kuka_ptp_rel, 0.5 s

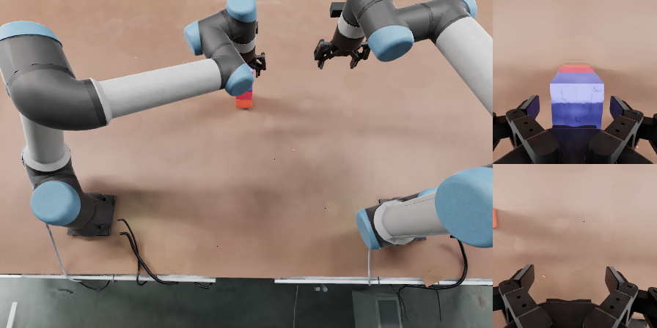R joints -163 -92 101 -99 -90 16, 411 -265 287, 0 0 -100, 2 -100 0, 85. L joints -240 -61 80 -109 -90 -61, 457 14 171, 0 1 -100, 2 -100 -1, 85. Camera -158 -18 1060, 32 2 -95, 2 -100 -1

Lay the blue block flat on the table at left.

R: GRIP(84.7)
L: PTP_REL {A1 0.05, A2 -0.31, A3 -0.57, A4 0.80, A5 -0.07, A6 0.06}
L: GRIP(85.0)
